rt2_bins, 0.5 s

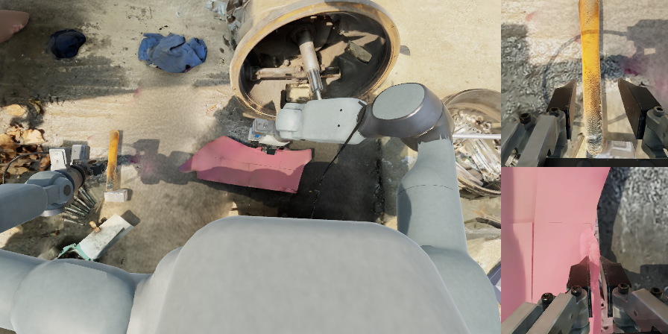R 427 9 45, 2 24 -97, 100 -3 1, 9. L 333 537 121, 46 3 -89, 7 -100 0, 37. Camera 95 33 1187, 22 1 -97, 5 -100 0

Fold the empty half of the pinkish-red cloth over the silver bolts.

0 128 128 123 128 128 128 179 128 128 128 128 128 128 160
